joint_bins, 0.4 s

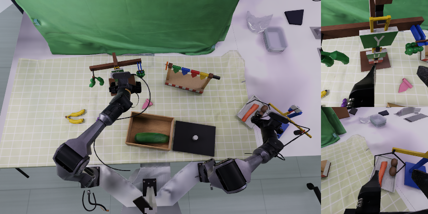R joints -70 77 -44 60 31 -84, 239 -561 183, 72 -36 -59, -46 -89 -1, 71. L joints -39 97 -79 38 45 -58, 413 100 189, 67 0 -75, 1 -100 1, 85. Camera 22 1 1045, 30 -7 -95, -4 -100 6

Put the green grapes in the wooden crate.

199 83 150 82 117 195 230 97 165 93 182 152 60 202
